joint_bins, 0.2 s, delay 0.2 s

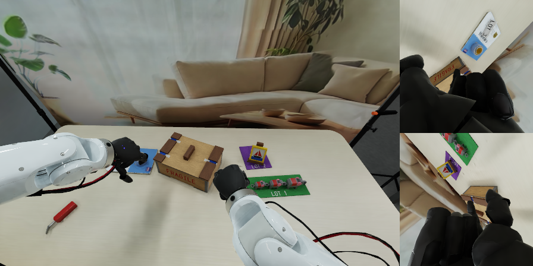R joints -89 -51 45 -132 -106 12 51, 382 -103 179, 28 2 -96, -96 -7 -28, 39, tips -12 -129 195, -10 -175 193, -20 -127 109, -5 -129 101, 11 -125 93. L joints 4 -19 16 -115 34 2 -24, 437 230 188, -11 -3 -99, 98 -18 -10, 64, tips -44 96 193, -40 170 192, -33 122 110, -15 126 104, -3 128 97. Camera 82 -11 704, 72 1 -70, 0 -100 -1

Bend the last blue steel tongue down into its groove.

done
